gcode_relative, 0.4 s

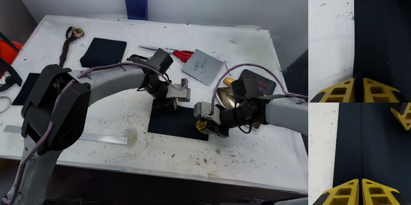R 271 -162 36, 7 66 -75, 99 -11 0, 3. L 361 -77 15, -9 -58 -81, -99 13 1, 9. Camera 51 -10 600, 48 1 -88, 2 -100 0

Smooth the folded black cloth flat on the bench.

T1 G91 G1 X0.0 Y0.0 Z0.0 A0.0 B0.0 C0.0 S2.6
T2 G91 G1 X0.6 Y-1.0 Z27.7 A-0.1 B-0.3 C0.3 S0.0
